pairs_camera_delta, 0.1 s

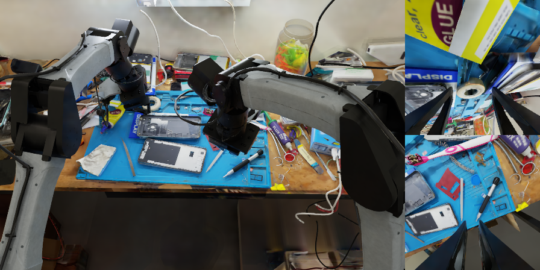R 61 29 768, 3 46 89, 87 42 -25, 22. L -160 -95 937, 24 43 87, -19 -86 48, 68. Camera 703, -1 -62 -78

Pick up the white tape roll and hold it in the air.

R: position x=-4 y=-3 z=-2 rotation rx=+5.1 ry=-5.7 rz=-13.4 grip=-1 | L: position x=-3 y=+8 z=+4 rotation rx=-1.3 ry=-1.1 rz=-0.1 grip=+1
